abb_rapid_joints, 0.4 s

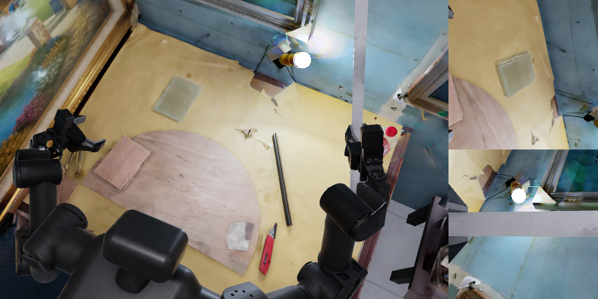R joints -43 -35 -1 -117 10 81 61, 578 -342 444, 83 31 -45, 43 -88 19, 28. L joints 16 18 41 -133 -8 53 -69, 363 420 198, 75 -33 -57, -41 -91 -1, 107. Camera 32 -194 1420, 33 15 -93, 41 -91 0
T_ROB_R: MoveAbsJ [-43.2,-35.5,-1.3,-117.2,10.4,81.3,60.8], vmax, fine, tool0;
T_ROB_R: g_MoveTo 27.8;
T_ROB_L: MoveAbsJ [16.0,18.1,40.9,-132.7,-7.6,53.0,-69.1], vmax, fine, tool0;
T_ROB_L: g_MoveTo 106.6;

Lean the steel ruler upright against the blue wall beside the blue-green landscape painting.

T_ROB_R: MoveAbsJ [-51.2,-21.2,-1.4,-108.0,20.0,80.3,52.4], vmax, fine, tool0;
T_ROB_R: g_MoveTo 0.0;
